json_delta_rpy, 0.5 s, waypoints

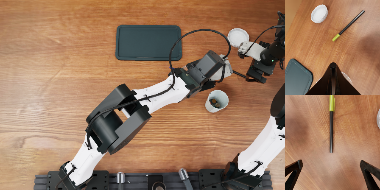R 379 -369 77, 4 9 -100, 88 -48 0, 93. L 369 -197 83, 52 -46 -72, -85 -36 -39, 7. Camera 8 36 881, 32 0 -95, -1 -100 0

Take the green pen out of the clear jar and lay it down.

{"right": {"position": {"x": 0.1, "y": 0.0, "z": 0.2}, "rotation": {"roll": 0.0, "pitch": -0.1, "yaw": 0.0}, "grip": 1.00}, "left": {"position": {"x": -19.1, "y": -24.3, "z": 66.6}, "rotation": {"roll": 1.8, "pitch": 1.6, "yaw": -1.4}, "grip": 0.00}}
